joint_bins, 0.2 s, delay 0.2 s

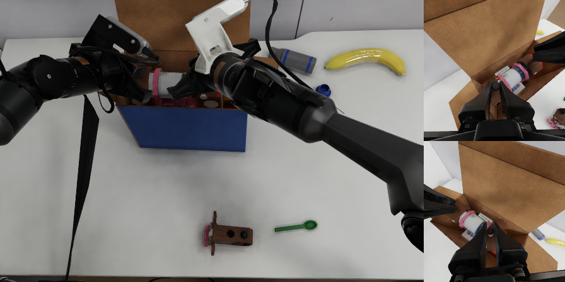R joints 45 104 -82 -31 25 35, 397 38 257, 64 41 -64, 55 -83 2, 12. L joints -14 87 -62 -30 28 45, 398 154 241, 57 -40 -72, -59 -81 -2, 16. Camera -11 -21 851, 40 5 -92, 1 -100 -5

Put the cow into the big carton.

128 130 131 119 124 137 0 129 130 132 119 123 138 0
